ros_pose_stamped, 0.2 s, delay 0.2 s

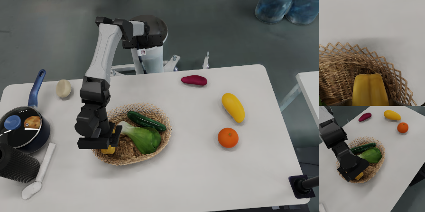R 522 -136 46, 45 -3 -89, -8 -100 -1, 70. Camera 826 75 879, -46 -1 -89, 5 100 -4
pose: {position: {x: 0.5218, y: -0.1357, z: 0.0458}, orientation: {x: 0.972, y: -0.040, z: 0.232, w: 0.006}}
gripper: {position: 0.0695}

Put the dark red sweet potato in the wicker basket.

pose: {position: {x: 0.4809, y: -0.1184, z: 0.1094}, orientation: {x: 0.973, y: -0.010, z: 0.231, w: 0.000}}
gripper: {position: 0.0691}
